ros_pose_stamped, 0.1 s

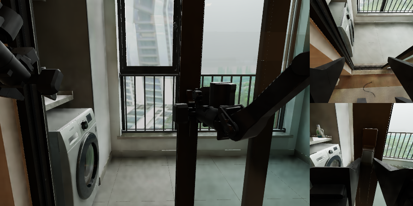R 489 -145 216, 98 19 -3, 19 -98 0, 22. L 355 320 282, 75 -1 -67, -2 -100 0, 86. Camera -139 6 365, 98 -2 -20, -2 -100 0
right_pose: {position: {x: 0.4895, y: -0.1447, z: 0.2165}, orientation: {x: -0.714, y: -0.071, z: -0.693, w: 0.066}}
right_gripper: {position: 0.0221}
left_pose: {position: {x: 0.3547, y: 0.3201, z: 0.2821}, orientation: {x: 0.913, y: -0.007, z: 0.408, w: 0.003}}
left_gripper: {position: 0.0860}

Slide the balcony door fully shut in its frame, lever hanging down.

right_pose: {position: {x: 0.4896, y: -0.1299, z: 0.2175}, orientation: {x: -0.714, y: -0.076, z: -0.693, w: 0.071}}
right_gripper: {position: 0.0159}
left_pose: {position: {x: 0.3620, y: 0.3097, z: 0.2784}, orientation: {x: 0.907, y: -0.010, z: 0.421, w: 0.008}}
